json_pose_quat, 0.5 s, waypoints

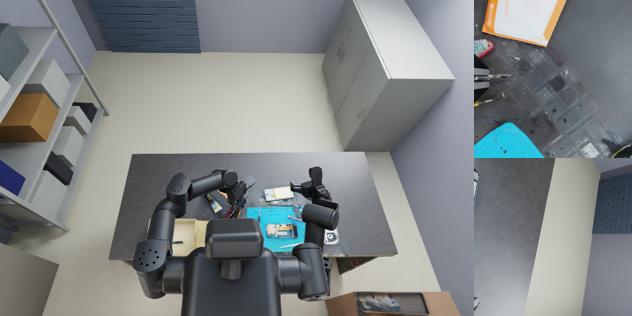R 464 -323 219, 79 23 -57, 29 -96 1, 107. L 401 -18 15, 1 0 -100, -62 -79 -1, 7. Camera -127 -1 1329, 54 -1 -84, 0 -100 2
{"right": {"position": [0.464, -0.323, 0.219], "rotation": [0.062, -0.876, -0.131, -0.461], "gripper": 0.107}, "left": {"position": [0.401, -0.018, 0.015], "rotation": [0.003, -0.945, 0.327, -0.004], "gripper": 0.007}}

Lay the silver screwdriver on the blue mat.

{"left": {"position": [0.399, -0.018, 0.041], "rotation": [0.004, -0.945, 0.328, -0.002], "gripper": 0.001}}
